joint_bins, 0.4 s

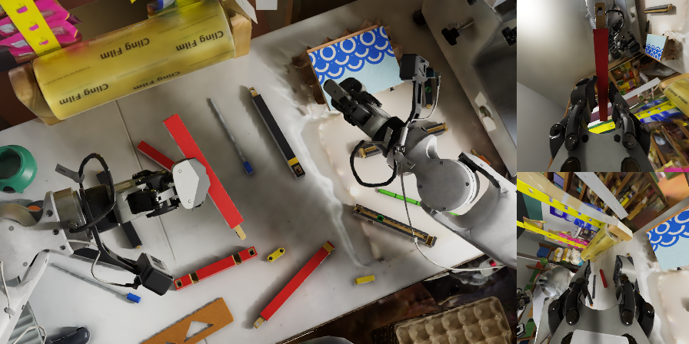R joints -65 -18 75 -121 41 25 -2, 536 -276 215, 94 31 -16, 5 -57 -82, 42. L joints 124 55 -130 -93 80 37 44, 431 -9 362, -1 -99 -14, 49 11 -86, 19. Camera 200 2 1063, 28 -12 -95, -39 -92 0

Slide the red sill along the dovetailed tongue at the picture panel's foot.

162 131 61 138 192 95 48 89 128 128 128 128 128 128 128 8
